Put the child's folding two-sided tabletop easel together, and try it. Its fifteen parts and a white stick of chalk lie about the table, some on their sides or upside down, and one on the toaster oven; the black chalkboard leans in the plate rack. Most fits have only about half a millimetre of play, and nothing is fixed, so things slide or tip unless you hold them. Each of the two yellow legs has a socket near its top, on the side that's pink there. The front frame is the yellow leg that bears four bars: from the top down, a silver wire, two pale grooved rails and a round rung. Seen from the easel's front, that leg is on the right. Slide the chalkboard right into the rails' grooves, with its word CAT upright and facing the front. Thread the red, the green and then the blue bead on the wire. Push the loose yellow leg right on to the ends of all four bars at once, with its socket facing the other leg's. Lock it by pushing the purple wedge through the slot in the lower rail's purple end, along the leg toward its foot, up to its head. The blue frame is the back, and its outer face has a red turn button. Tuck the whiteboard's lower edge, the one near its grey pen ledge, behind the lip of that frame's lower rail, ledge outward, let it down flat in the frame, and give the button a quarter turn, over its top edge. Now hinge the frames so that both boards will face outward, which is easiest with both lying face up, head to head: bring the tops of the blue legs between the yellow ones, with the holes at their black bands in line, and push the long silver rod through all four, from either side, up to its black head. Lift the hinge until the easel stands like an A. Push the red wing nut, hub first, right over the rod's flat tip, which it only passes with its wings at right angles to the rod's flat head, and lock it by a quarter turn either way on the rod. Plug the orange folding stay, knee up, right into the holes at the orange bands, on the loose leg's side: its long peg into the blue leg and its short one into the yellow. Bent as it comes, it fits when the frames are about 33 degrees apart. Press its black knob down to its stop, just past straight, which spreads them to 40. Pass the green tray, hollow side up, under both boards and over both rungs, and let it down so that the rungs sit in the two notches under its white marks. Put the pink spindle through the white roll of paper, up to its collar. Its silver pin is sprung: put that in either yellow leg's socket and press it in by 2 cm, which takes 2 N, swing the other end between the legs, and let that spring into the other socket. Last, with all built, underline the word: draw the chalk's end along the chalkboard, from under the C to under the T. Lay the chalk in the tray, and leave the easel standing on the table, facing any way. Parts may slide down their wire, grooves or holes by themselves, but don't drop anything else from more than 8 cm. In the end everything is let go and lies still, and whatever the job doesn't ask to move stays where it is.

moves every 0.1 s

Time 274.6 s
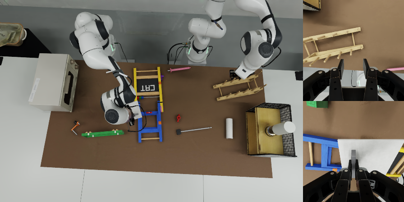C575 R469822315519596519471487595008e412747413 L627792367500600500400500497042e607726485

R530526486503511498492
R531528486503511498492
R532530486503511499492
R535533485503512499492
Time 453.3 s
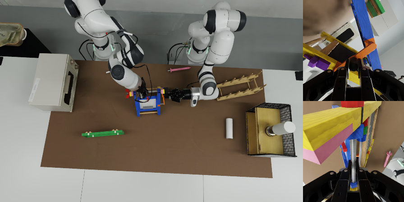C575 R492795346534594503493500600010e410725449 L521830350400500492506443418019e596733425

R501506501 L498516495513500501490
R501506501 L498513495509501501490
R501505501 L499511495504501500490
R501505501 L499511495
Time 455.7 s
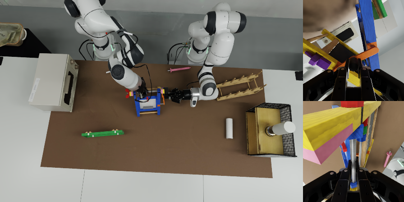C575 R492795346534594502493500600010e410725449 L521831350400500492507450414019e596734424

R500505511 L498506506
R500504511 L498505505
R500504510 L498505505
R500504509 L498505504
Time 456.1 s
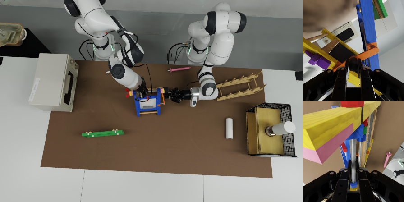C575 R492795347534594502493500600010e410725450 L521831351400500492507450414019e596734424

R500504508 L498505504
R500504508 L498505504
R500504508 L498504504
R500503508 L498504504
R500503508 L498504504
R500503508 L498504504
R500503508 L498504504
R500503507 L498504504
R500503507 L498504504
R500503507 L498504504
R500503507 L498504504
R500502505 L499503502
R500500502 L500501501
hold
R500500502501500500516 L500501501501500499516
R500500502501500500516 L500501501501500499516
R500500502501500500516 L500501501501500499516
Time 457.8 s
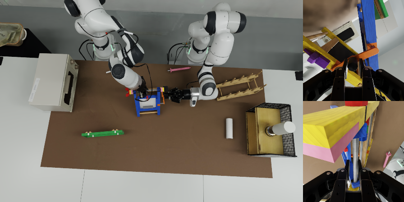C575 R492796347534594503492500600022e410725450 L520831351400500493506451413031e596734424

R499499501500500500507 L501501500500500499509
R498496501 L505501498
R497494501 L506500497
R497494501 L506500498
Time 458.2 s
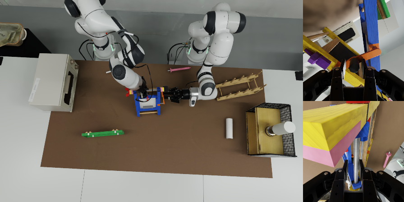C575 R493797347534594503492500600025e410725449 L520832351400500493506451413035e595734424

R497495502 L505499498
R497496502 L505499498
R497498502 L504498499
R497499502 L502498500
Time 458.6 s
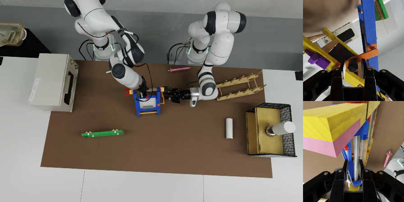C575 R493795347534594502492501600025e410725450 L521832351400501492507451413035e596734424

R497501502 L501498501
R497502502 L500498502
R498502503 L500499502
R499502503
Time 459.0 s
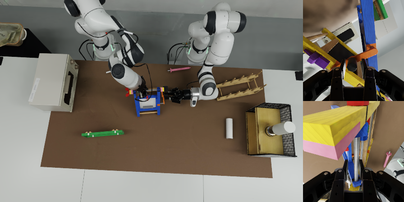C575 R492795347534594502493500600025e410724450 L521831350400501492507451413035e596733424

R499501503
R499501502 L500500502
L500500502
L500500502
L500500502
L500500502
L500500502
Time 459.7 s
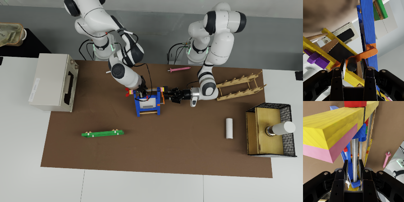C575 R492796348534594503492500600025e410724450 L521831350400501492507450413035e596733424

L500500502
L500500502
R496488499 L506500502
R492476499 L512500502
R489465498 L518499502
R488458497 L522499501
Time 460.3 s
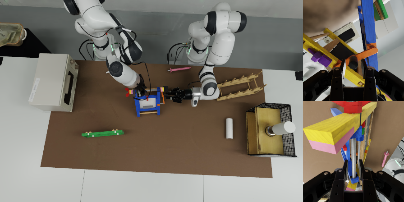C575 R489790348533594503493500600025e409724452 L524832351400501493506450413035e597733424

R487455495 L523498501
R488456494 L522498502
R493458483500500500523 L520498502
R499460473501500501523 L517498502
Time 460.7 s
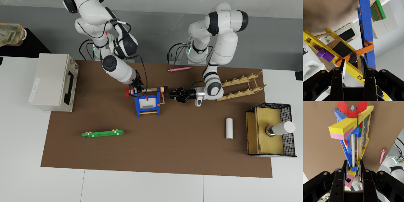C575 R485777348534594502492501600033e408724452 L530832352400501493506451413035e599733425

R503464465501500503521 L516497502
R496467461501500505509 L515493511496502500500
R489469460501500506500 L514488519491504500500
R485472463501500506500 L513486523489505500500
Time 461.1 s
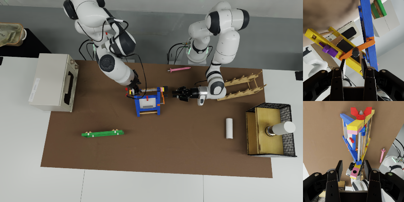C575 R482766342530595502492500600048e409726445 L534831355400500496504446416035e600733426

R477482477500500505500 L511484526487505499500
R469492491500500504500 L509483528486506499500
R463500503500500504500 L508482529485506498500
R468502506499499504500 L506486522489504499500
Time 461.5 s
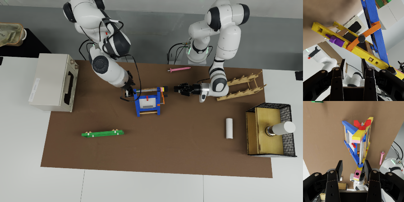C575 R474762339527596503493499600048e409727442 L537827363400501502498435424035e599730432

R464508508499499504500 L504487521488504499500
R460513509498498505500 L503487522487505499500
R453517509498498505500 L502486525486506498500
R462515506498498504500 L502488519489504499500
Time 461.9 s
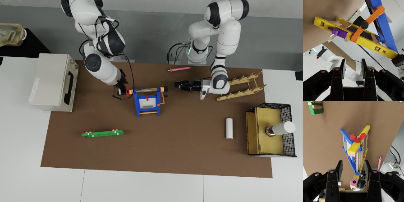C575 R465764342524597503493498600048e407725447 L537824369400503507493427432035e598728436

R462517497498498505500 L500488518488504499500
R462519487497498505500 L499489520487505499500
R459522479497497506500 L497488522486506498500
R468519480497497504500 L497490517489505499500
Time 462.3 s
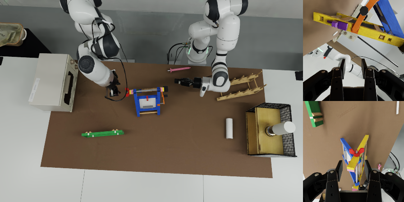C575 R452768341519598504494497600048e405724450 L537821375401506512488418444035e596726443

R472519473497497504500 L493491517488505498500
R474520466497497505500 L489492518487506498500
R472523459497497506500 L486492520486507498500
R479519463497497505500 L487493516489505498500
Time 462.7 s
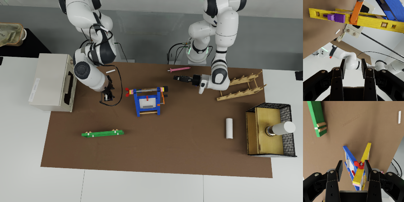C575 R444774336515599503493498600048e404725447 L535818380402508517485412455035e595724448

R481520459498497504500 L485494515488505498500
R482521456497497504500 L483495515487506498500
R480523451497497505500 L480497515485506497500
R484519458497497504500 L484499511488505497500
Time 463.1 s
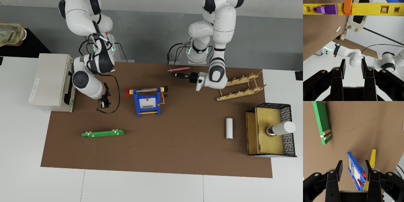C575 R438780327511599503493498600048e404727441 L531816385403510522483407467035e592723453

R486523457498497504500 L482500510488505496500
R487526456498497504500 L480500509487505496500
R486530453498497504500 L476500510485505496500
R489526460498497504500 L480501507488504496500
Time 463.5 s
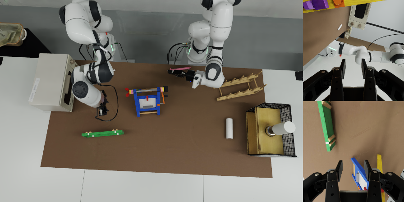C575 R434787319508600503494498600048e404730433 L526815389405515526479404480035e590723457

R490529460497497504500 L479499506487503496500
R491532459497497504500 L477498504486503497500
R490535457497497504500 L474496505485504497500
R493529463498497503500 L477497502488502498500
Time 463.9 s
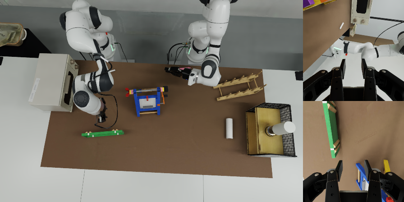C575 R431794313506600503494498600048e404734428 L522814392407520530477403493035e589723462

R494532463498496503500 L475495501488502498500
R495535462497496503500 L474494500486502498500
R494540460497496504500 L472493500485503498500
R496533466497497504500 L476493499488502499500
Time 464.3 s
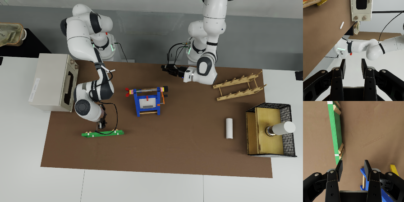C575 R429804306505600503494498600048e404738421 L516813394409526532475403507035e587723467

R497535466498497504500 L475491497488502499500
R498537465498497504500 L473490496486503499500
R498541463497496504500 L470488495485504499500
R499535467497496504500 L473490494488502499500
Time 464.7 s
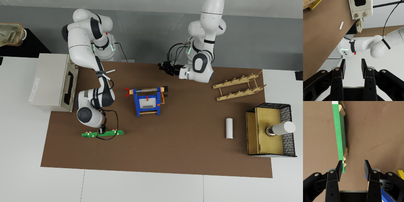C575 R428815299504600503494497600048e404744415 L510810396412532534475406522035e586723472

R499537467497496504500 L469486494486503499500
R499539466497496504500 L464483494482505499500
R500531471497496503500 L468485494485504499500
R501522476498496503500 L464481494483505499500
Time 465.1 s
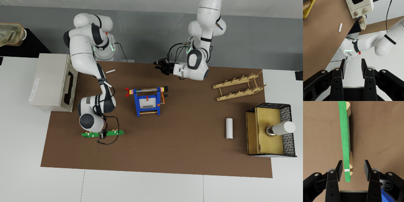C575 R427824294503600503494498600048e404749410 L502807397415539535475411539035e585724476

R501512481498497503500 L461479494481506499500
R501505485497497503500 L456476493478507499500
R501503488497496504500 L453473494476508499500
R501504489498496504500 L453472494476509498500
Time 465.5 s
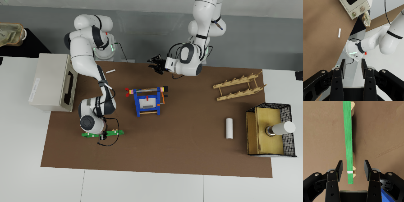C575 R427825291502600502493499600048e405751408 L492801397418548532478422559035e584724479

R502505491498497503500 L456473493476509498500
R501506493 L468481493483506498500
R499504495 L472483492485506498500
R498502497 L474486492486506499500
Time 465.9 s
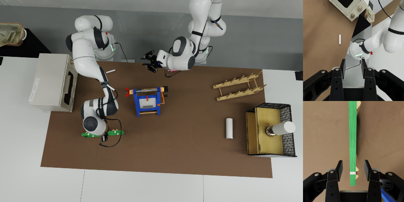C575 R428827289500600501491499600048e406753407 L483794397422555529483436575035e584725482

R498499499 L474486492486505499500
L477488493489504499500
R500498501 L479490493491503499500
R500499502 L481491493492503499500
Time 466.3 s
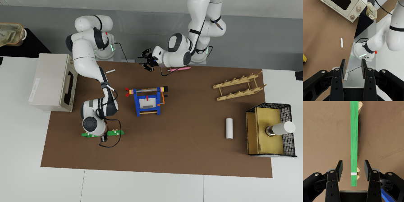C575 R427827289500600500491500600048e406753406 L479791396424559526486446583035e583725482

R500499502 L482492493493502499500
R500500502 L482492494494502499500
R500500502 L482493494495502500500
R500500502 L482493494495502500500
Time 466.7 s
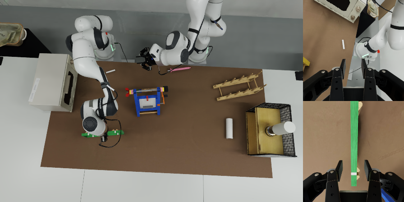C575 R427827289500600500491500600048e406753406 L476789396425562525488451587035e583725483

R500500502 L483493493495502500500
R500500502 L484495493496501500500
R500500502 L486496494
R500500502 L488498494
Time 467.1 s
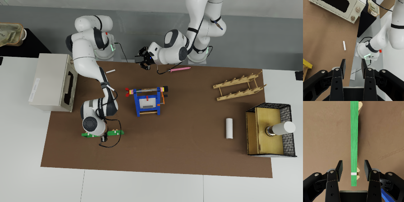C575 R427827289500600500491500600048e406753406 L475788396426563523490455589035e583725483

R500500502 L489499494
R501500502 L490499494
R501500502 L490499494
R501499502 L491499495
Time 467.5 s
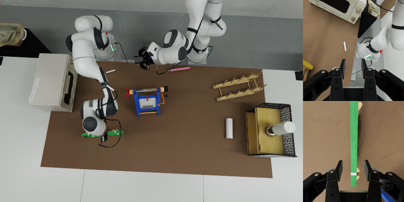C575 R427827289500600500491500600048e406753406 L473788395426563522490456589035e582725482

R501499502 L493499496
L496500498
hold
hold
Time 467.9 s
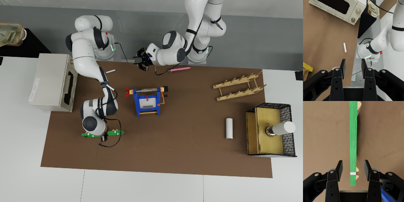C575 R427827289500600500491500600048e406753407 L472788394425562523490455589035e582725480

hold
hold
hold
hold
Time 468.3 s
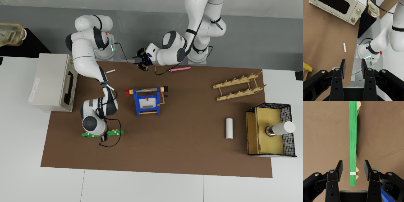C575 R427827290500600500491500600048e406752407 L472788394425562523490455589035e582725479

hold
hold
hold
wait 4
R500510499
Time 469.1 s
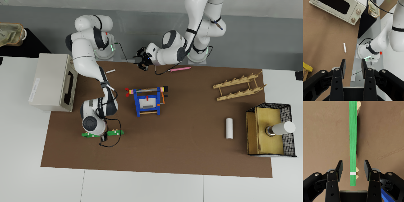C575 R427827289500600500491500600048e406752407 L472787394425563523490455589035e582725480

R500517499 L502501500
R500523500
R500523500
R500520499
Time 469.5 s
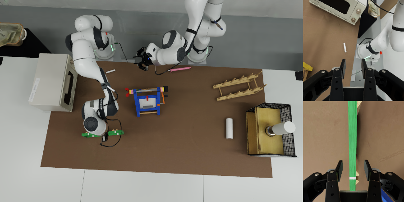C575 R427832290500600500490500600048e406752407 L472787395426563523489455589035e582725480

R500517499
R500514498
R500513498
R500513497
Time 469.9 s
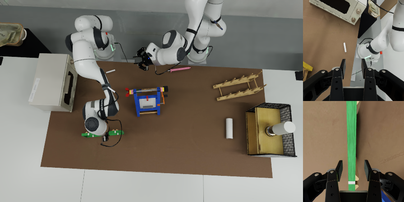C575 R427835290500600500490500600048e406753407 L472787395426563523489455589035e582725480

R500514497
R500512497
R500509497
R500506497
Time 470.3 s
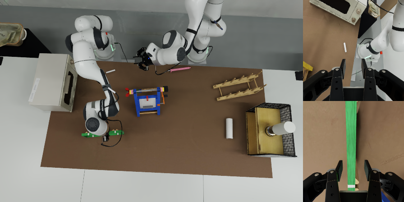C575 R427838290500600500490500600048e406753407 L472787394426563523489455589035e582725480

R500504497
R500503497
R500503497
R500503497
R500502497
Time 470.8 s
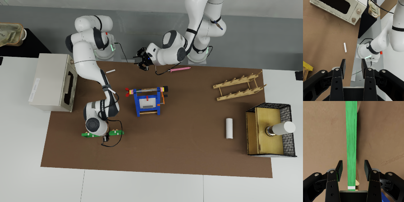C575 R428839290500600500490500600048e406753406 L472787394426563523489455589035e582725480

R500500497
R500499497
R500498497
R500499498
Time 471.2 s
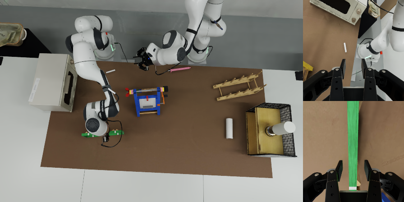C575 R427839289500600500491500600048e406754406 L472787394426563523489455589035e582725480

hold
hold
hold
R501500502
